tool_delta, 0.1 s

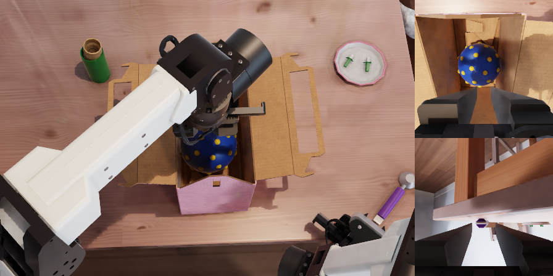R 296 868 196, 57 51 65, -75 -1 66, 34. L -4 701 314, -3 98 19, -100 -2 -5, 19. Camera 885, 0 92 39, 100 0 0

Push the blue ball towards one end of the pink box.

R490498501500494499501 L517488526499499502499
